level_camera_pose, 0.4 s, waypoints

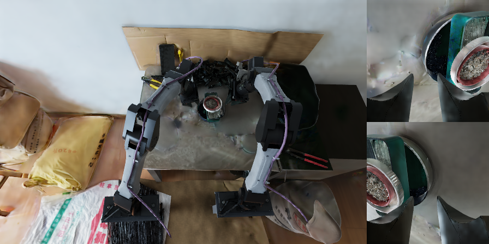R 220 779 497, -38 88 28, 92 38 6, 32. L 50 784 491, 35 89 29, 92 -38 4, 33. Camera 857, 0 89 45, 100 0 0
R555695374462588528592538506032 L512696373535589529592462504033

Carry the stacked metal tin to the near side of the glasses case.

R554705373463590523593537502032 L514704373535590526593463505032
